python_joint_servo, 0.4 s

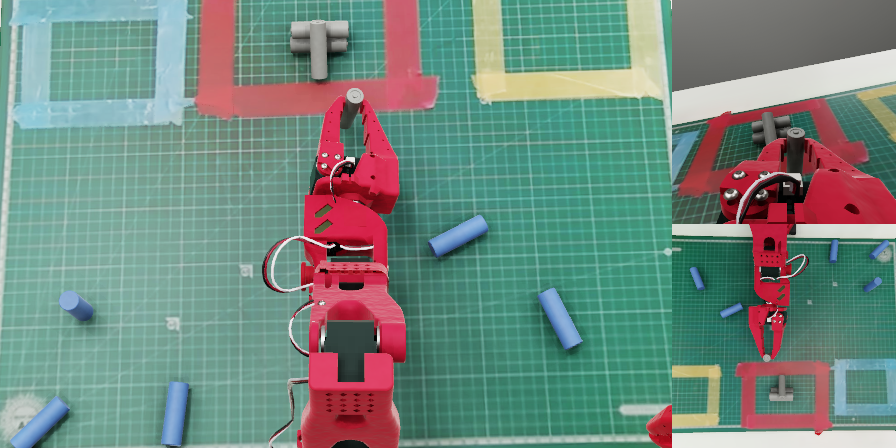R joints 1 18 44 -47 82, 308 5 66, 96 -1 -27, -6 -98 -18, 13. Camera -10 1 871, 26 1 -96, 0 -100 -1
arm.servo_j([0.009, 0.321, 0.772, -0.818, 1.438])
arm.gripper.move(0.013)

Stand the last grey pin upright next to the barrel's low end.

arm.servo_j([-0.047, 0.476, 0.620, -0.889, 1.554])
arm.gripper.move(0.000)
